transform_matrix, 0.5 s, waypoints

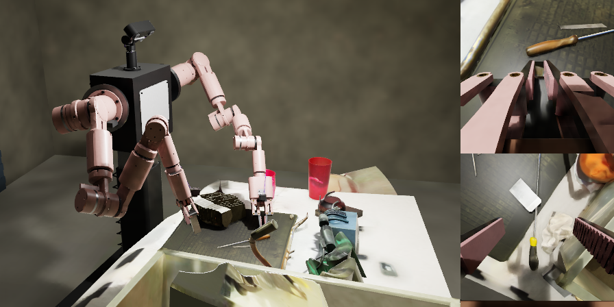R 391 -432 174, 29 3 -96, 64 -75 17, 81. L 508 -91 22, 26 -58 -77, -91 -42 1, 12. Camera 940 -1614 885, -32 88 -34, 94 34 0
right matrix: 0.714 0.636 0.295 0.391 0.657 -0.753 0.032 -0.432 0.242 0.171 -0.955 0.174; gripper: 0.081
left matrix: 0.323 -0.909 0.262 0.508 -0.698 -0.416 -0.583 -0.091 0.639 0.006 -0.769 0.022; gripper: 0.012

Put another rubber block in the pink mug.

right matrix: 0.713 0.636 0.295 0.391 0.658 -0.753 0.032 -0.432 0.243 0.171 -0.955 0.174
left matrix: 0.399 -0.893 0.210 0.475 -0.785 -0.451 -0.425 0.029 0.474 0.005 -0.880 0.100; gripper: 0.000
